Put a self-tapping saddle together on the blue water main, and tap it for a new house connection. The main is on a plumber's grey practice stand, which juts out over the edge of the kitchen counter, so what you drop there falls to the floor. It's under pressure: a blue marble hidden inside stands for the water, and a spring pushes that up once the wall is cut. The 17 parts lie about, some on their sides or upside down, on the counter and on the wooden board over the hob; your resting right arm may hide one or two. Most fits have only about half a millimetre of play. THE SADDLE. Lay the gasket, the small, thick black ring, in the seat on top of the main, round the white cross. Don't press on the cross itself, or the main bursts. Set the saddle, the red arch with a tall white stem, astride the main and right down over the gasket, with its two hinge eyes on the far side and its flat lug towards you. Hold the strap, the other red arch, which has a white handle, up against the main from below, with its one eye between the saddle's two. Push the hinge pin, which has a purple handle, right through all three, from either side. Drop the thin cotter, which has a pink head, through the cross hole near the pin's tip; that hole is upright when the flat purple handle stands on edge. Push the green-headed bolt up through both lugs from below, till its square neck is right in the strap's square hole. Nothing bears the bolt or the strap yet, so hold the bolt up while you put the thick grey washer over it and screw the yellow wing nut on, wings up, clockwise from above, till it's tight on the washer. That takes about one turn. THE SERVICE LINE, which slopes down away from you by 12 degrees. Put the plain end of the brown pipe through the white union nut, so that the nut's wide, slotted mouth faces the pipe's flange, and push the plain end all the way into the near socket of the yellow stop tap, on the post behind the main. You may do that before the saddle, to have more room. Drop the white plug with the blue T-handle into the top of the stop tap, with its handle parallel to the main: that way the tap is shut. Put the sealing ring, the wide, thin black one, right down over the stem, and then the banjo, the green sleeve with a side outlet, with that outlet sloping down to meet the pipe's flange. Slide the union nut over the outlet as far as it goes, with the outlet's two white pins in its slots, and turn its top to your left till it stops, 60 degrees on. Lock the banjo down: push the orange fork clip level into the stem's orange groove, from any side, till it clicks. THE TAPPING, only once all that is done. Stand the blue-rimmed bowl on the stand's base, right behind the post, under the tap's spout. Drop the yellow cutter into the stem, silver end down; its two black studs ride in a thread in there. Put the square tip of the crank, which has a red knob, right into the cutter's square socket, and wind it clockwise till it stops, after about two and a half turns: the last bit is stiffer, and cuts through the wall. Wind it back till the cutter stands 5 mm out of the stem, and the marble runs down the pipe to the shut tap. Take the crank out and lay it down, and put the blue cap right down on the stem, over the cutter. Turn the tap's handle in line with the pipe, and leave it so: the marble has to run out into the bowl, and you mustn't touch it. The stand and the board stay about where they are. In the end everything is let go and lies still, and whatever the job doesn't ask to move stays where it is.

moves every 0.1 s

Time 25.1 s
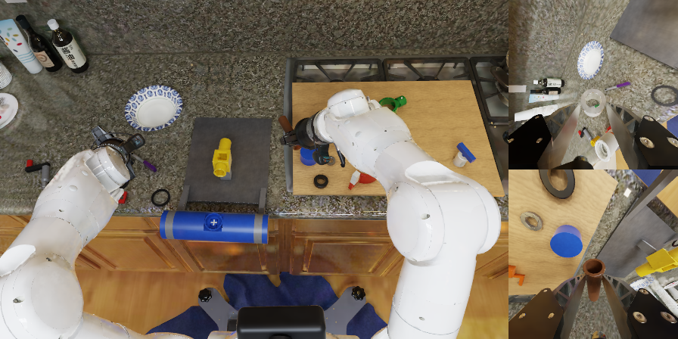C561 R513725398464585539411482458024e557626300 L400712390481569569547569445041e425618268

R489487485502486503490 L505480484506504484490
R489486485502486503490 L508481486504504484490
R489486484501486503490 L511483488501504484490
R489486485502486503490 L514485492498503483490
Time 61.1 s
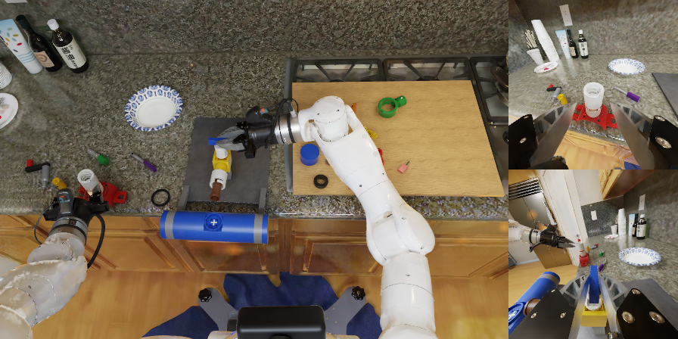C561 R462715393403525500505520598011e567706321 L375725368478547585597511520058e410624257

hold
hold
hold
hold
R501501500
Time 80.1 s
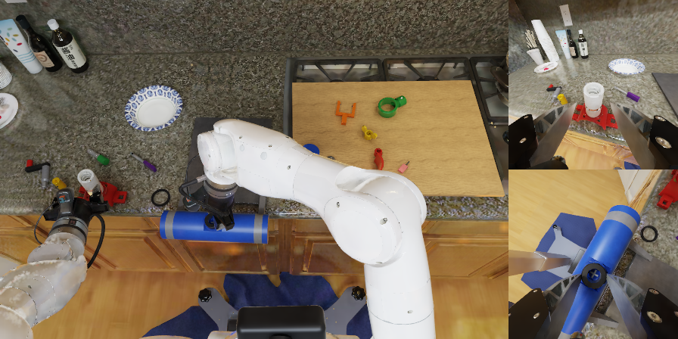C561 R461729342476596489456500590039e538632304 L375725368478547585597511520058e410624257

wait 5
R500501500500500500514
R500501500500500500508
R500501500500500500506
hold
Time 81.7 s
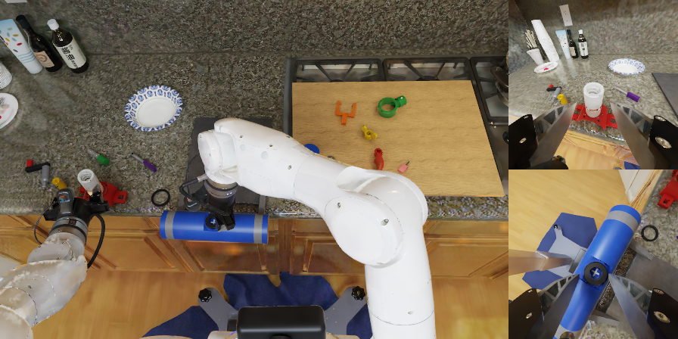C561 R462727342477597488455500590047e538631304 L375725368478547585597511520058e410624257

R507467506
R504476506
R500490503
R500498499
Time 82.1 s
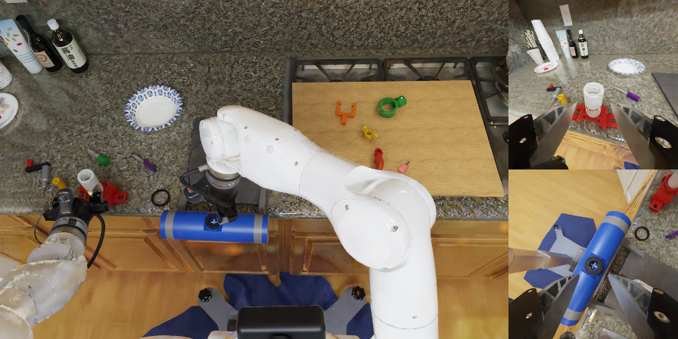C561 R464720343476597489456500590047e540629302 L375725368478547585597511520058e410625257

hold
hold
R499498501
R499498501
R500498501
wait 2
L498507506
L497512511
L497511511
L498507510
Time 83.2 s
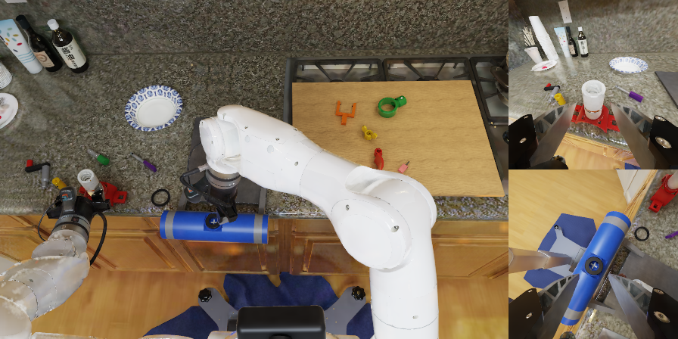C561 R464720343476597489456500590047e540629302 L374730371478548585597510520058e407627260

L498506509
L498506509
L498505508
L499502504
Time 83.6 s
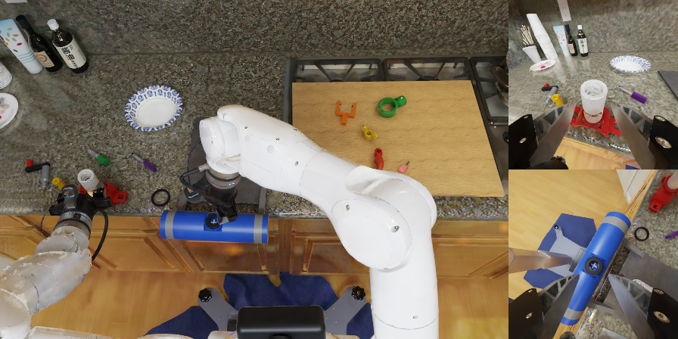C561 R464720343476597489456500590047e540629302 L373732374478548585597510520058e405629263

L499501504
L499502506
L499503507
L499503506
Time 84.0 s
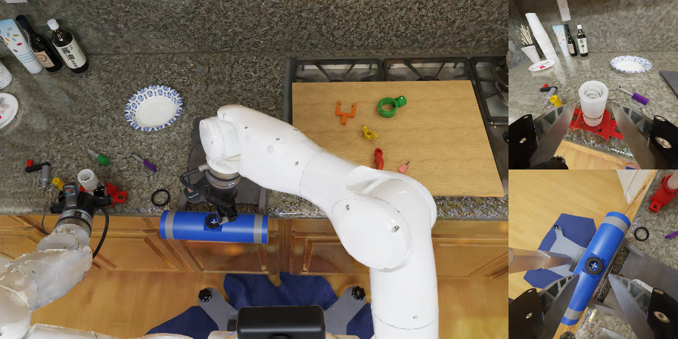C561 R464720343476597489456500590047e540629302 L373733376478548585597510520058e404631264

L499501504
hold
hold
hold
hold
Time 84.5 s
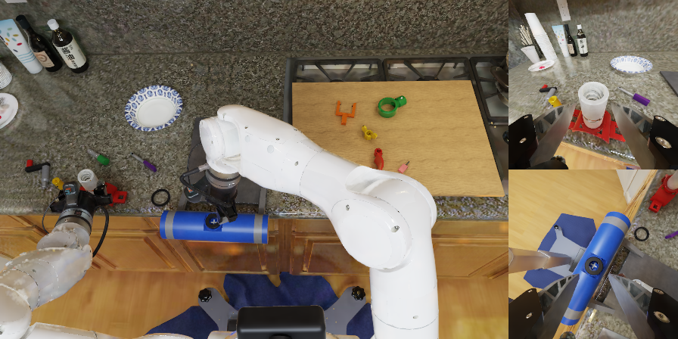C561 R464720343476597489456500590047e540629302 L372733377478547585597511520058e404631265

L500501500499500500460
L500501500499500500460
L500499500500500500460
L500499500501500500460
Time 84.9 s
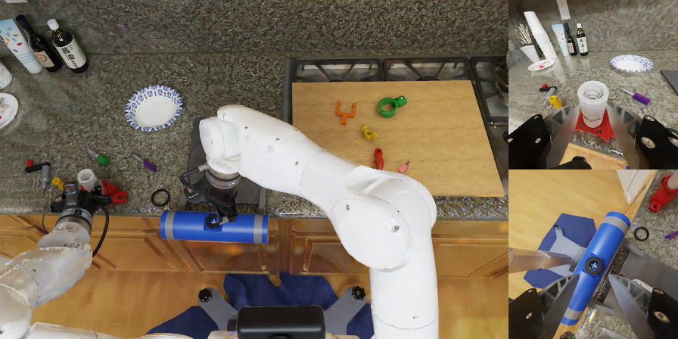C561 R464720343476597489456500590047e540629302 L372733377478548585598511519043e404631265

L500499500500500500460
L500500500500500500460
hold
hold
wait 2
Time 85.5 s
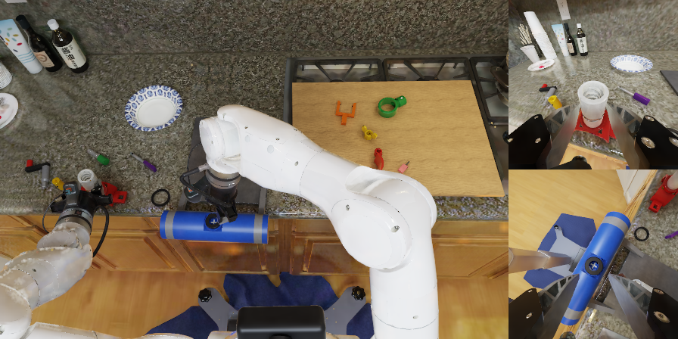C561 R464720343476597489456500590047e540629302 L373733376478548585598511519043e404631264

R514500504501498498483 L500489500
R529500508503497496483 L500479500
R537500511504497494490 L500473500
R523501506502498496500 L500485499
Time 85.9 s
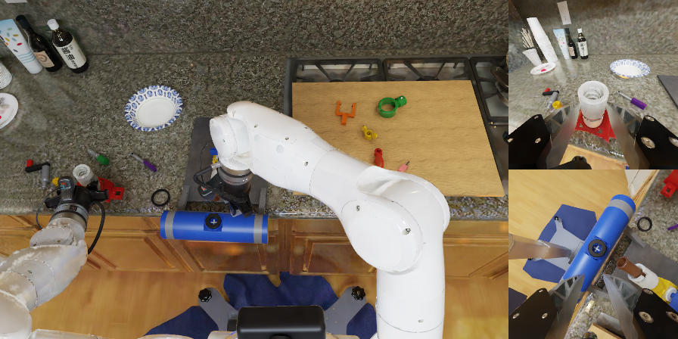C561 R473719346482598492452498588030e543627300 L373726377478548585598511519043e407627261

R523501505502498497500 L505486497500503500490
R531501507502497496500 L509481495499507500490
R538500511503497495500 L509474496500508500490
R523501506502499497500 L503484497500504500490
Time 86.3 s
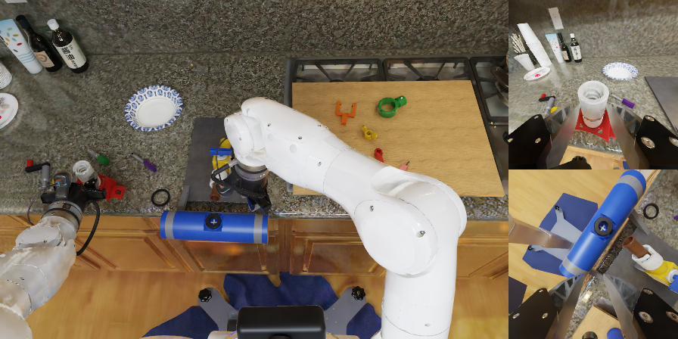C561 R485719350487599495448498585030e547625299 L376719375486549586599510511043e410624256

R523501505502499497500 L507484495500506500490
R530501508503497495500 L514480493499511500490
R537501511503497494500 L514474492500512500490e505497478
R523501505501499497500 L506484495500506500490e501500485
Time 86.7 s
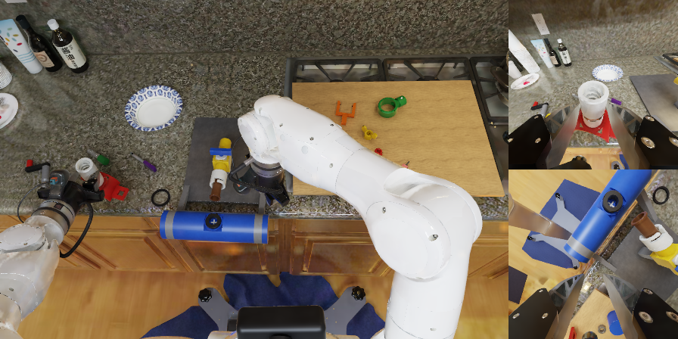C561 R495719353493600498444498583030e551623297 L382712373498550587599510497043e413623250

R523501505502499497500 L507483495500506499490
R530501508503497496500 L514480493500511499490
R537501510503497495500 L513473493501512500490
R523501506502499497500 L505484496500506500490
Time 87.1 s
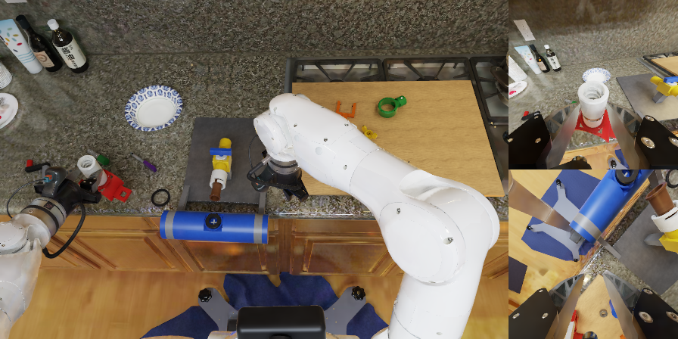C561 R506719356498600502441498581030e554622295 L388705371511550586598509483043e414622246

R522501506502498497500 L507484496500507500490
R530501508503497496500 L516482493499511500490
R538500510503497495500 L516476492500512500490
R522500505502498497500 L509484496500507500490
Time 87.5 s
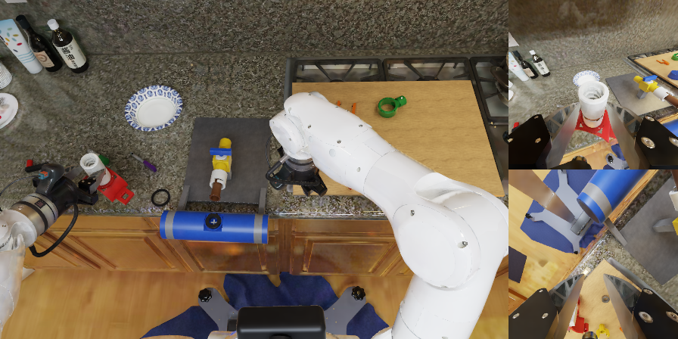C561 R518719359503600506437498578030e558621293 L394699368523551583595508469043e414622244

R522501505502499497500 L510485496500507500490
R530501508503497496500 L518483492500511500490
R538501510503497495500 L519478492500512500490e495505492
R522501505502499497500 L510486496500507500490e495504494
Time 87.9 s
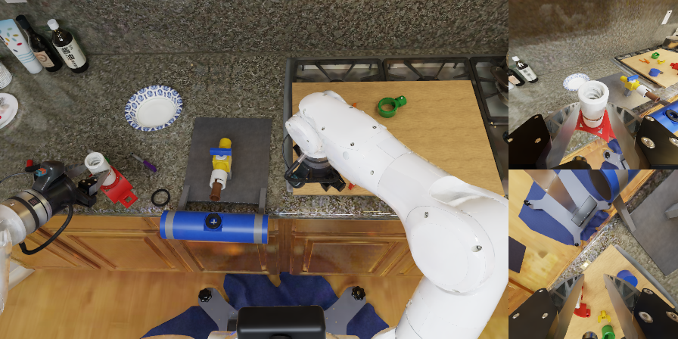C561 R528719362509599510434498575030e561620291 L400693365534552578590507456043e414623242

R522501505502499497500 L513487496501507499490
R530501508503497496500 L520487492500511499490
R537501510503497495500 L523484491500513499490
R522501505502499497500 L512489496500507500490
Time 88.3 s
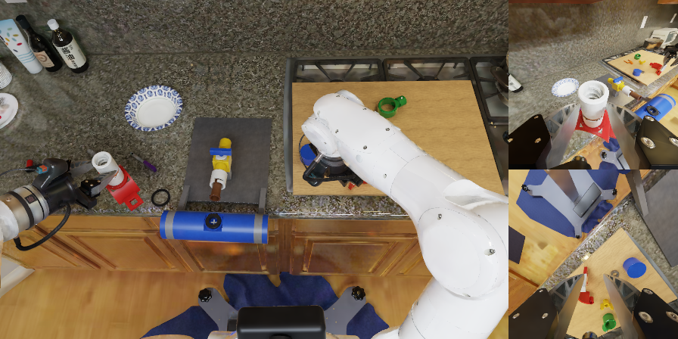C561 R539719366514598514431499573030e565620289 L408689362546552572583505444043e412624241

R522501505502498497500 L514492495500507500490
R530501507503497496500 L522493490500511500490
R537501509503497495500 L526491489500513499490
R522501504501499498500 L514493494500508499490
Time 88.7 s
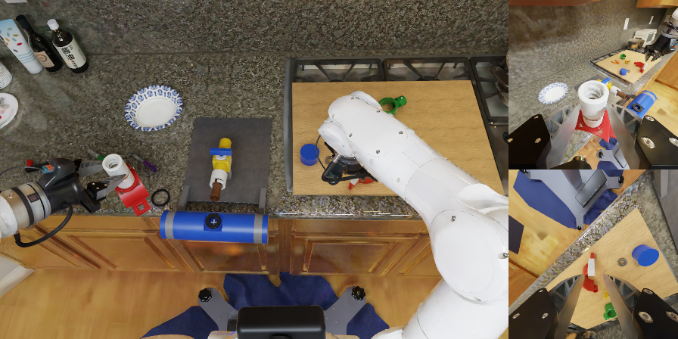C561 R550719369518597519428500569030e568619288 L416687358556552565574504433043e411625242

R507501501 L518497493500510500490
L528501488499514500490
L524500490499512499490e490508502
R501502499 L523504491500512499490e487510503
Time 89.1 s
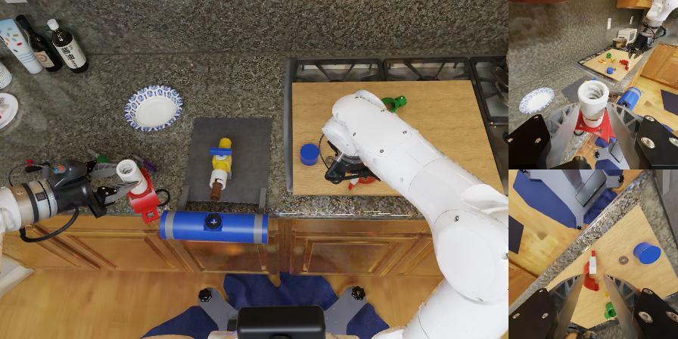C561 R551719369518597519428500570030e568620288 L425688354566552554562503421043e408627244

R501502499 L528506488500515499490
L523506490500512499490
L521509491500511499490
L526514488499514499490
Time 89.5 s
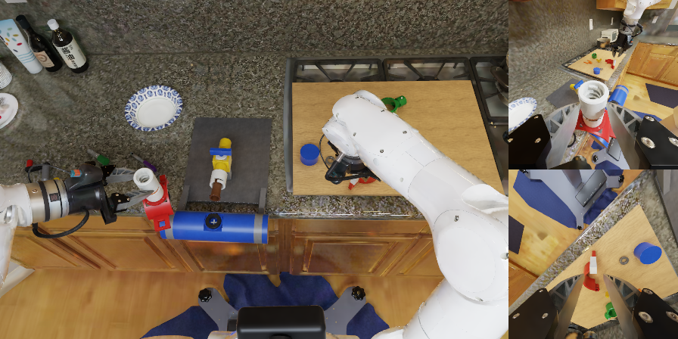C561 R551719369518597519428500570030e568620288 L434691350575552541546502411043e404630247

L524513490499513499490e486512510
L523514490499512499490e485514511
L526516489499514499490
L522514490499512499490
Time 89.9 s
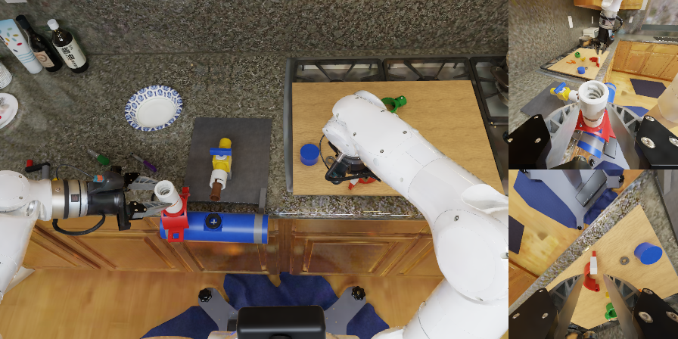C561 R551719369518597518428500570030e568620288 L444698345582552525529500404043e399635252

L517516493500509499490
L515522494500508499490
L511527495499505499490
L505527498e490514505
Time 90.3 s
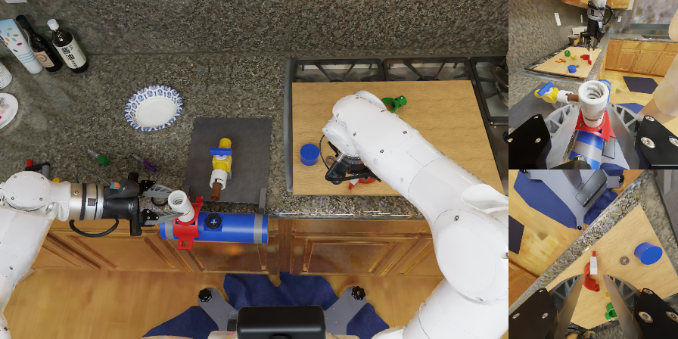C561 R551719369518597518428500570030e568620288 L448708343584551518520500402043e396638257

L507520499e492511501
L512512498
L516505497
L519502497
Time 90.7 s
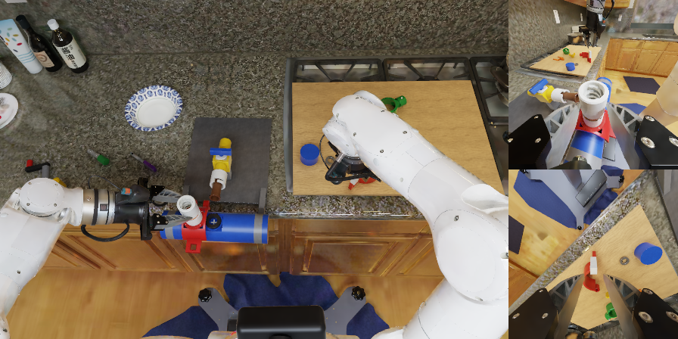C561 R551719369518597518428500570030e568620288 L453713343584551518521500402043e395640257

L519500498
L517499498
L514499498
L509499498
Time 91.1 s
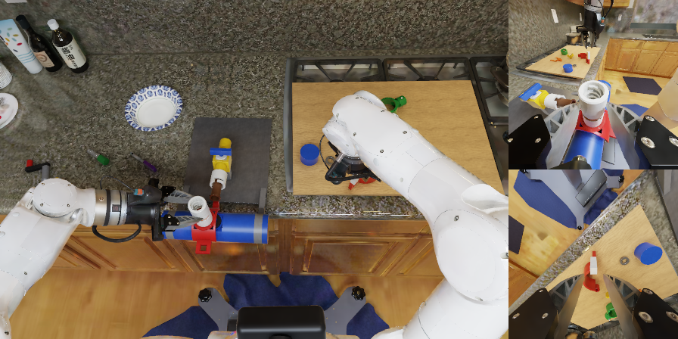C561 R551719369518597518428500570030e568620288 L459713342584551517520500402043e396639257

L507498499
L507498500
L508498499
L509499499
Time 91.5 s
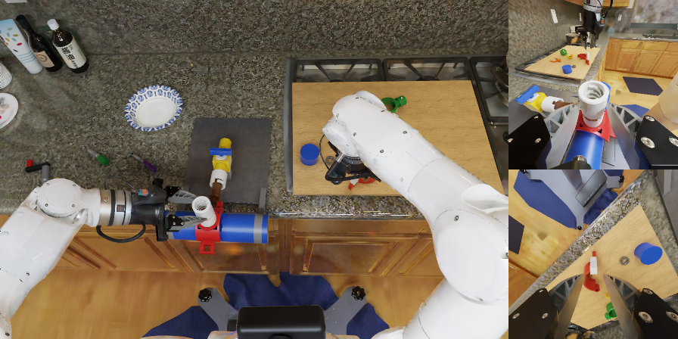C561 R551719369518597518428500570030e568620288 L461713342584551518520500402043e396638257

L509499499
L506499499
L503499499
hold
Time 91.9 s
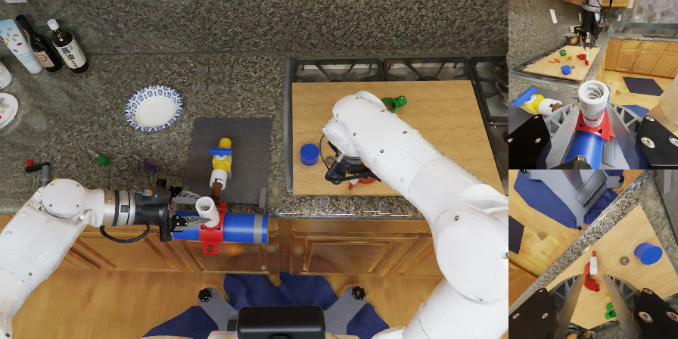C561 R551719369518597518428500570030e568620288 L463713342584551517520500402043e396638257

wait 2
L501500502
L502502503500501500490
L501505502
L500507500
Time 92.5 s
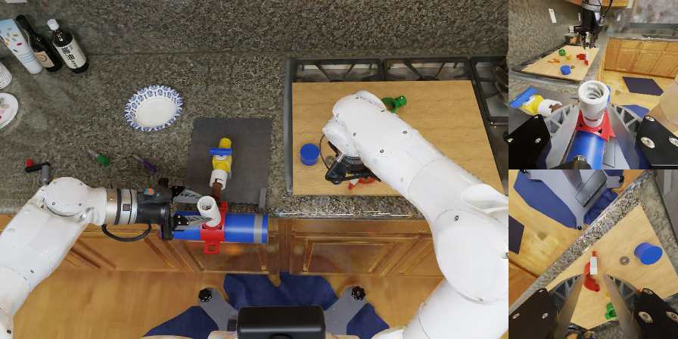C561 R551719369518597518428500570030e568620288 L464714343584551517520500402043e396639259

L499505500
L499506499
L499508499
L499507499
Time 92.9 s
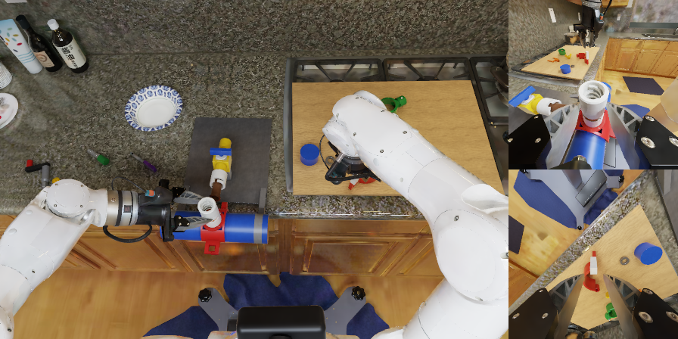C561 R551719369518597518428500570030e568620288 L464715343585551517519500402043e396639259

L500504499
L499504499
L499504499
L499504499
L499504499
L499504499
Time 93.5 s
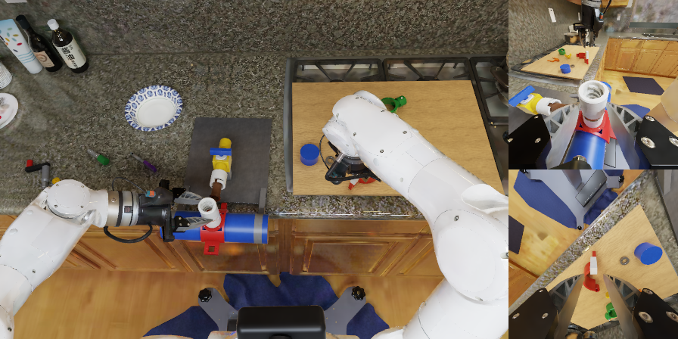C561 R551719369518597518428500570030e568620288 L464716343585551517519500402043e395639259

L499502499
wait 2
L500501499500500501514
L500501499500500501510
L500501499500500500508
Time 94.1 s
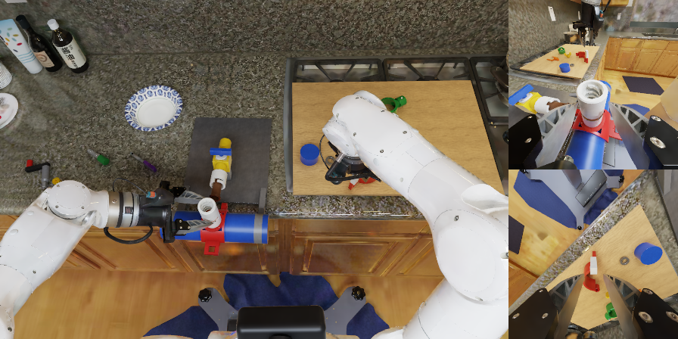C561 R551719369518597518428500570030e568620288 L464717342584551517520500402052e396639259

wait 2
L500498501
L500498501
hold
L495496500
L490493499
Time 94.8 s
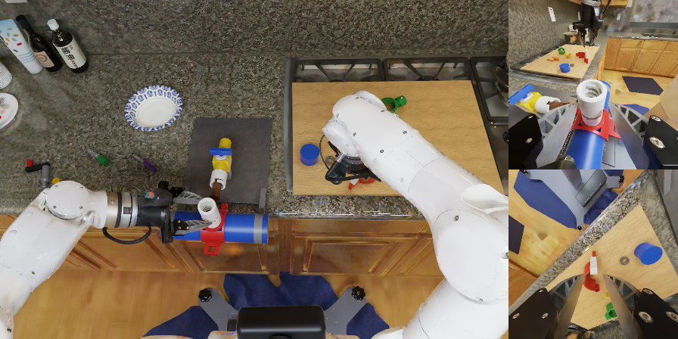C561 R551719369518597518428500570030e568620288 L463716342584551517519500402052e395639259

L480487498
L473483497
L481489500
L493497501
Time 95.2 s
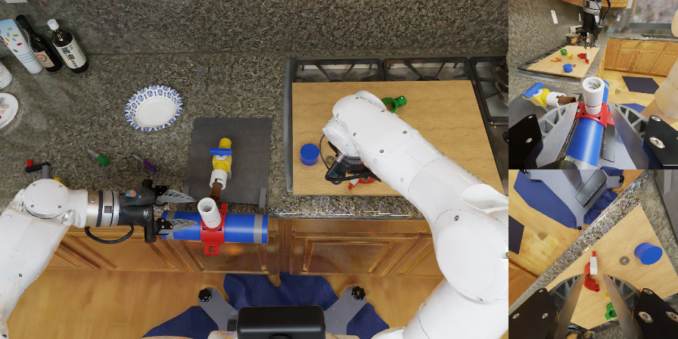C561 R551719369518597518428500570030e568620288 L455712341584551517520500402052e395639256

hold
hold
hold
R501510501
R502518502
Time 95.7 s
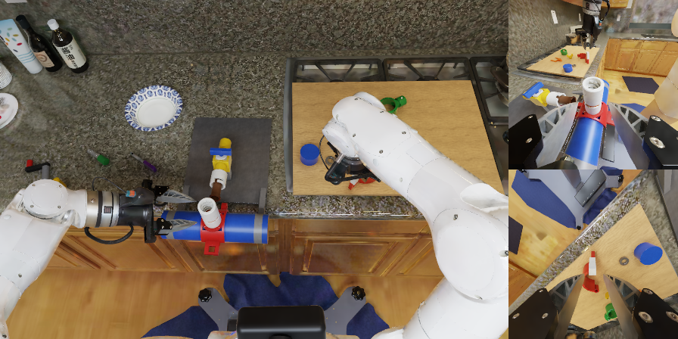C561 R551721370518597519428500570030e568620288 L455711341584551517520500402052e395639256

R503517500
R503513501500499499500
R502512502
R502512501
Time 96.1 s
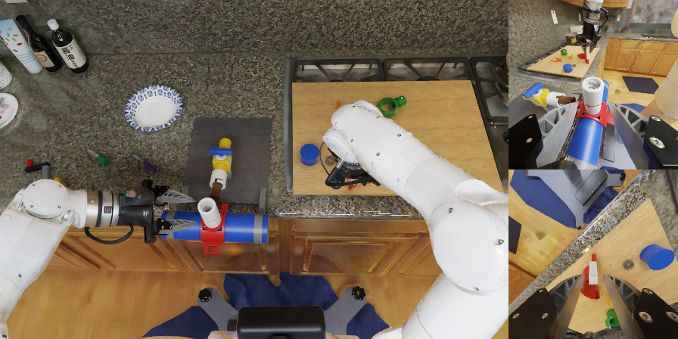C561 R552727370518597519428500569030e568621291 L455711341584551517520500402052e395639256

R502509501
R502506500
R501506500
R501507501
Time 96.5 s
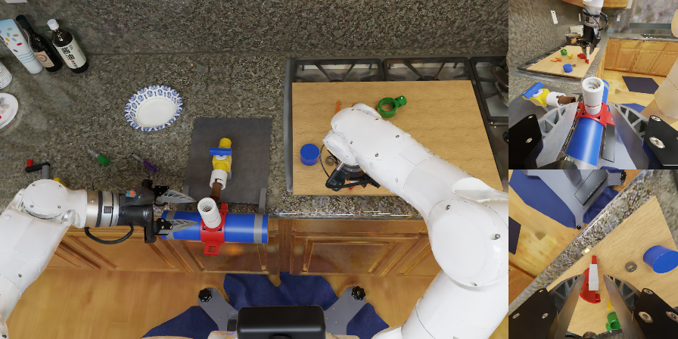C561 R552730370518597519428500569030e568622292 L455711341584551517520500402052e395639256

R502507501
R502506501
R501504501
hold
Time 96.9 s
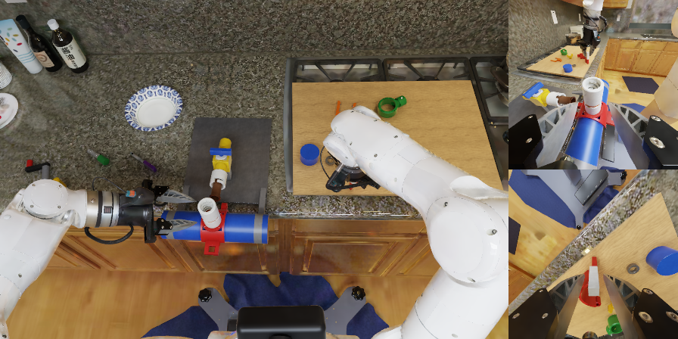C561 R553732371518597519428500569030e568623293 L455711341584551517520500402052e395639256

hold
hold
hold
R501500500500499500470
R501500500500500500470
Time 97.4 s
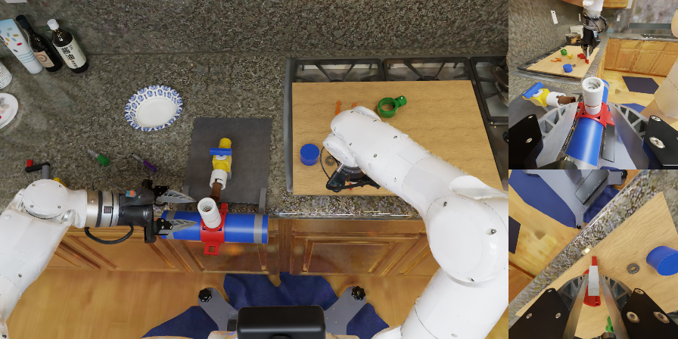C561 R553732371518596519428500569015e568623293 L455711341584551517520500402052e395639256

R500500500500500500483
R500500500500500500486
R500500500500500500486
R500500500500500500486
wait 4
R500485499 L491495500498492501474
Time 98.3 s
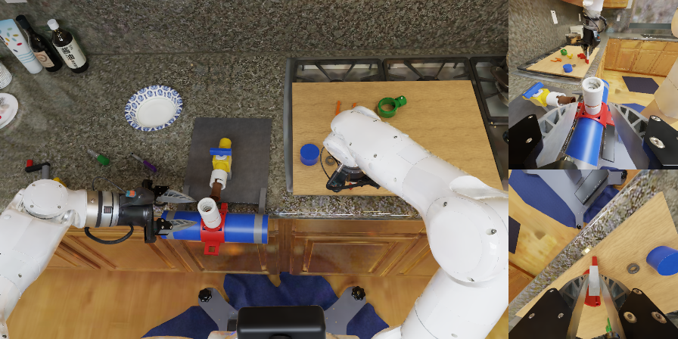C561 R553731370519597518428501569014e569622292 L455711341584551518522500402046e396638255

R500471499 L483490499496485501474
R502468497503498506490 L479493505495482502485
R504475492505496510490 L480498511494482501500
R509484483506496514490 L482500517494482501500
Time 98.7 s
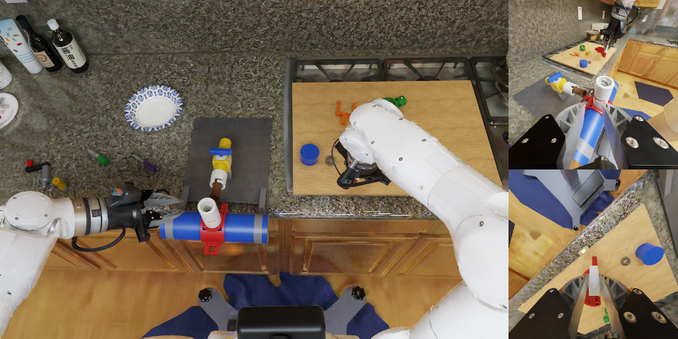C561 R554721368509597523425491566014e577621283 L447708344577554535545493411026e402632247

R509489480508495516490 L482501521494482501500
R510491477508494517490 L483502523495482502500
R509491477507494518490 L482503524495482502500
R508492478507494518490 L483503524495482501500e505496499
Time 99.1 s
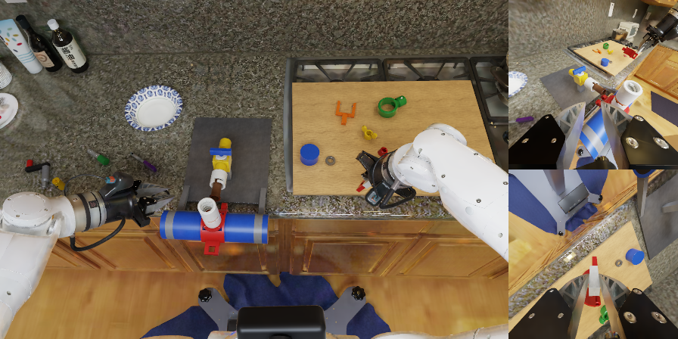C561 R559717360484593533425467557014e598627264 L439709354564559550567488427026e406628246

R508492478508494518490 L483503526495482502500e504496501
R504494477508494519490 L485502526495483502500
R502496477508494519490 L485502526495483502500
R499501476508494518490 L484504525494483501500
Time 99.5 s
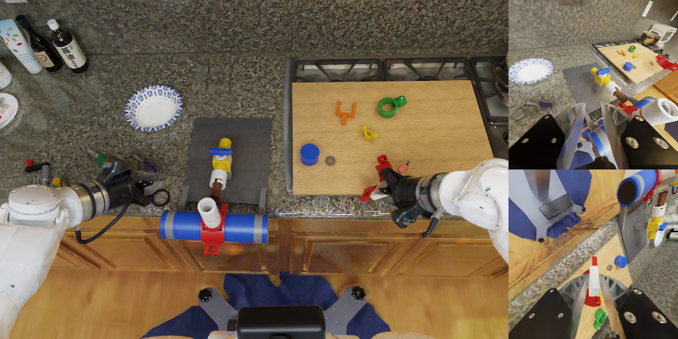C561 R562715350459582540431443545014e613644245 L432709365548564560584484449026e409626248

R497503476508494518490 L484503525495483501500
R494508474507494518490 L483503526495483502500
R494511473507495518490 L485503526495483502500
R491515471506495517490 L486504525495483502500
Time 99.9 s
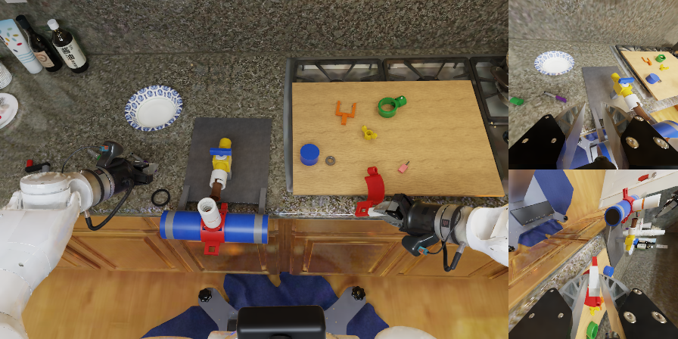C561 R559719340437564543444423532014e615654231 L424711376531569566595482474026e412623254

R488518471506495516490 L486505523495484502500
R491512481504497511490 L492503514497491502500e502499511
R489513483503497510490 L493503512497492502500e501500510
R485517480505496511490 L491503515497488501500
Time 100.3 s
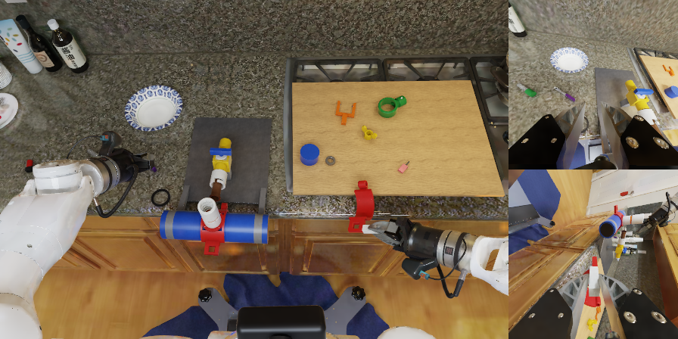C561 R555725332425549543456413523014e615660226 L419712382518573566598483492026e415622259

R483520478504496511490e501503500 L492504515497489501500
R482518479504496512490e503495508 L493506514496490501500
R481522477504496511490 L491506514496489502500
R481523478503496511490 L492505514497489502500
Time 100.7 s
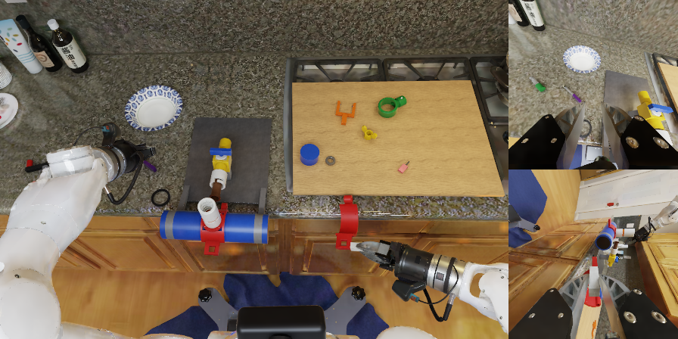C561 R548732323416533542470406513014e616660230 L416714388506576565598484510026e419620266

R479522478502495511490 L493507513497489501500
R477523479502496511490 L492509513496488501500e501504518
R477521480502496510490 L493509512496489502500e496507517
R475520482502496509490 L496509511497489501500
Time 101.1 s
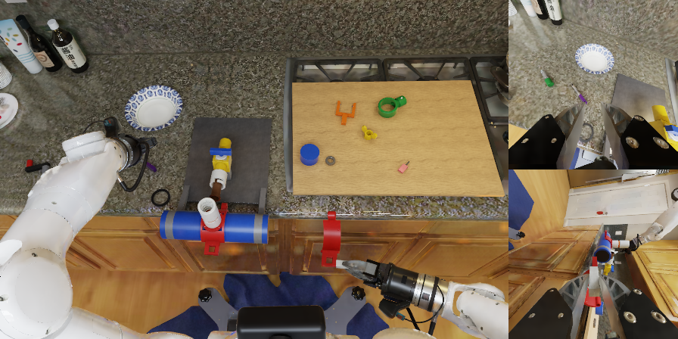C561 R540740316410519539482402507014e621662244 L412718392493580560595487528026e420622274

R472519485503496509490 L496510511497489501500
R471517486503496509490 L495511510497489501500e486514516
R469515490502497508490 L496512509497489501500e463528513
R467514493502498507490 L501512508498490500500
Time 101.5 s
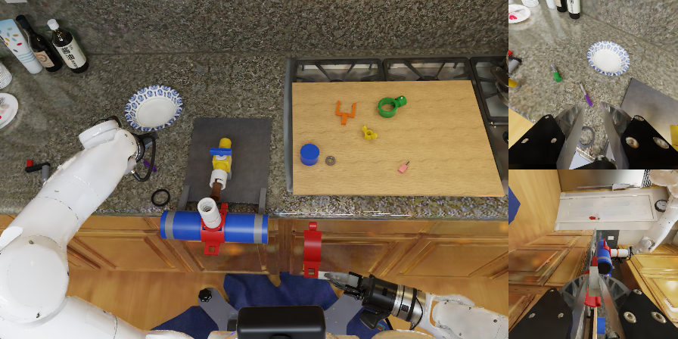C561 R528747311407507536493400502014e624674253 L408724395482582554589490545026e414628280

R464513493502498506490 L503511509498490500500
R477508495501498504490 L502507506498494500500e478526512
R478510497501498504490 L503513505498491499500e483528517
R473516500502499503490 L501519505497486500500
